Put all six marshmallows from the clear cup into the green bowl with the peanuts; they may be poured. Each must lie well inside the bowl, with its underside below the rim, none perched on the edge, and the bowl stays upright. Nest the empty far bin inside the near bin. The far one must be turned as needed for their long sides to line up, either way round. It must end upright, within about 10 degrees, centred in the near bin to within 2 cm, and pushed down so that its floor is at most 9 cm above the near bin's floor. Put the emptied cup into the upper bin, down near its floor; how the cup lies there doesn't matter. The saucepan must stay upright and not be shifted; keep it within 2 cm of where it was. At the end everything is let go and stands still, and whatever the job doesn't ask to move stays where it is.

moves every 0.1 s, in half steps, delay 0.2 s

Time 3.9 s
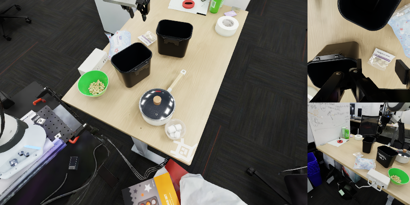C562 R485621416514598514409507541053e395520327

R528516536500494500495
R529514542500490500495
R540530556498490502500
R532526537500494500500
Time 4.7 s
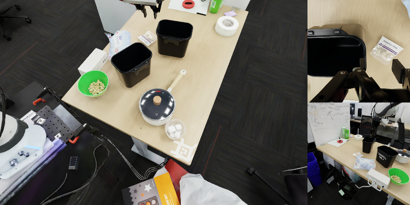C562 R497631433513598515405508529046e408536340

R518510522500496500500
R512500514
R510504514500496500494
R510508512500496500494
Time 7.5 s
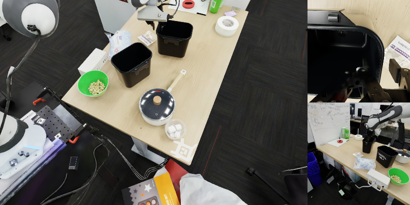C562 R506656442512598515403508523032e418560350

R500502500500500500482
R500502500500500500492
R500502500500500500493
R500502500500500500493
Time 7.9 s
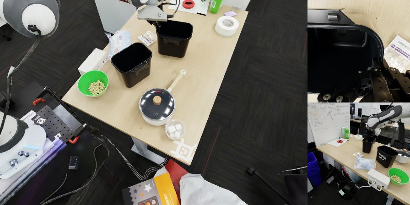C562 R506656442512598515403508523008e418559349

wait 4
R500486500
R500468500
R498426498
R497394495
R495384493
R495392493
R495398493
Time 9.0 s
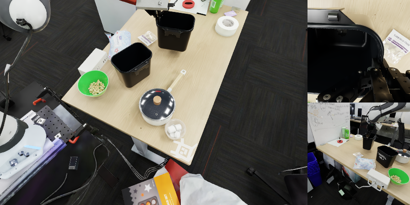C562 R506640442512598515403508523008e416553348

R496396491
R488406479498496498493
R481420472498490498493
R469444460500486500493
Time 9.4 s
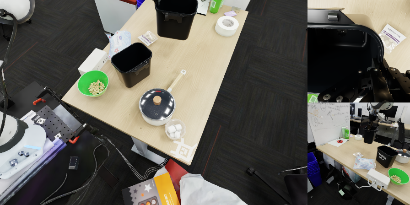C562 R504619441512598515403508522008e413545344

R465458451500482500493
R475478463500488500493
R471488462502486500493
R464494454502480500493
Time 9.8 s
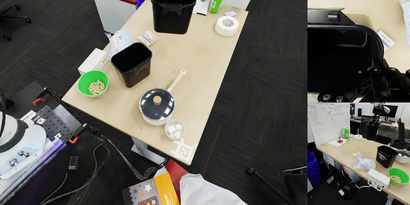C562 R498608432510598515401508512008e408533337

R460490444502480498493
R458488443500480498493
R455498447500478500493
R456502443502478500493
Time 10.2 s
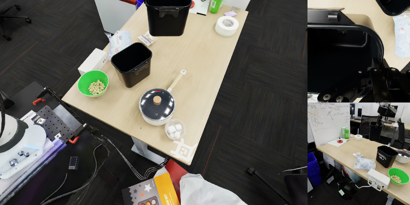C562 R491606423508598517400508498008e402524328

R476494465502488498493
R474492467502488498493
R465498459500480498493
R455498437502478500493
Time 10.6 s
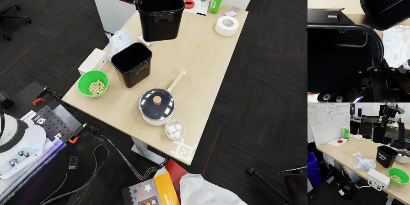C562 R484607413505598518402508484008e395517320

R473492462502488498493
R473494469502488500493
R467502459500480500493
R455498437500478500493
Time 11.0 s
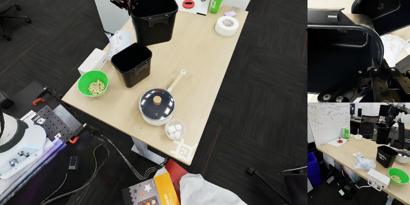C562 R477606404503598518404508472008e388512314

R473490462502488498493
R473494469502488498493
R469502458500480498493
R455498437502478500493
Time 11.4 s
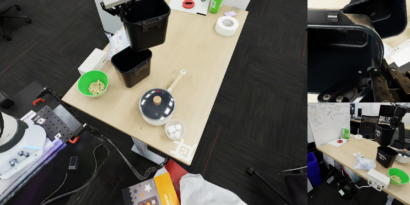C562 R470606395500598519409508459008e381509308

R473490462502488498493
R479494472502490500493
R479500472500486500493
R473498462500486500493
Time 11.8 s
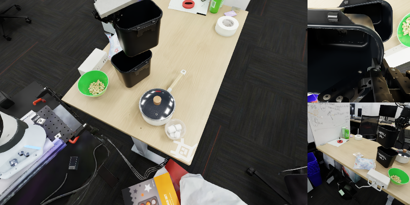C562 R463606386498598519415508448008e374507302

R475492469500490498493
R480496478500492500493
R489500484502494500493
R492496486502496498493
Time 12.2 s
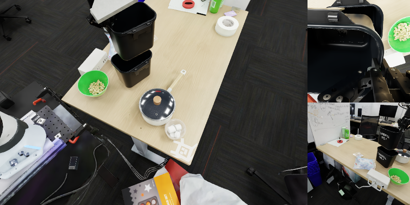C562 R459607380496598518420508440008e370507298

R490494488502496498493
R488496488500496498493
R490496488500496500493
R492496488500494500493
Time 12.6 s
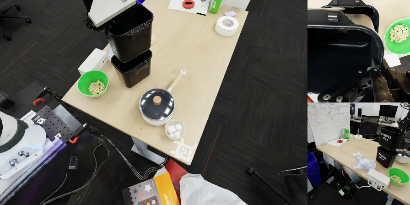C562 R457607377496598519422508438008e368507296

R494496489
R495496493
R496496497
R500496500
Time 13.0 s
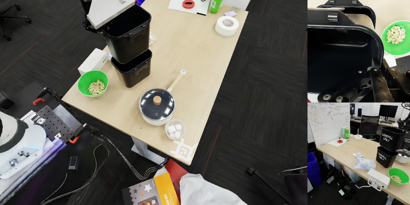C562 R455607375495598518424508435008e367507295

hold
hold
hold
hold
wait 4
